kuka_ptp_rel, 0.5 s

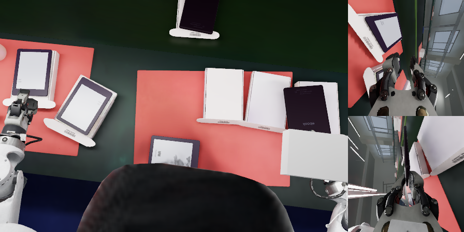R joints -118 -66 120 -101 20 -9 47, 343 -380 113, 88 41 -24, -16 -23 -96, 9. L joints 128 -69 -115 -123 -23 17 -4, 344 440 155, 90 12 -42, 43 -11 90, 27. Camera 184 0 1004, 18 2 -98, 12 -99 0

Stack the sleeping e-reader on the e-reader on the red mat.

R: PTP_REL {A1 -2.54, A2 -3.63, A3 -4.04, A4 -10.05, A5 -12.03, A6 -1.65, A7 -6.94}
R: GRIP(0.0)
L: PTP_REL {A1 2.43, A2 1.27, A3 0.01, A4 1.01, A5 2.05, A6 -8.13, A7 -7.52}
L: GRIP(26.9)
